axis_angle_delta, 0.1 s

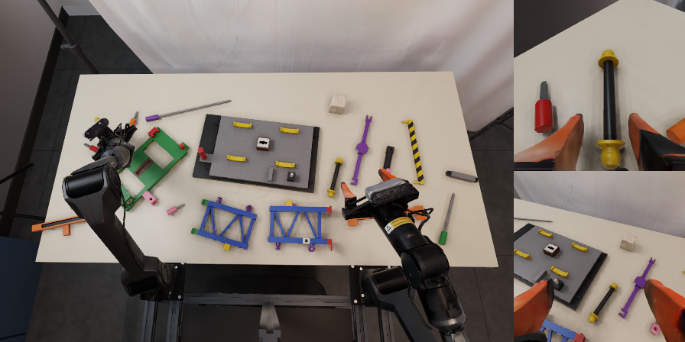R 220 -227 290, 84 24 -49, 30 -95 4, 91. L 453 530 32, 54 55 -64, 72 -70 0, 39. Camera 2 -3 980, 33 3 -94, 2 -100 -3

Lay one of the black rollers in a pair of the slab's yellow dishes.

right position: 0.0 0.0 0.0; gripper: 9.0
left position: 0.6 0.3 0.9; rotation: 0.82 -0.55 -0.19 1.8; gripper: 4.0
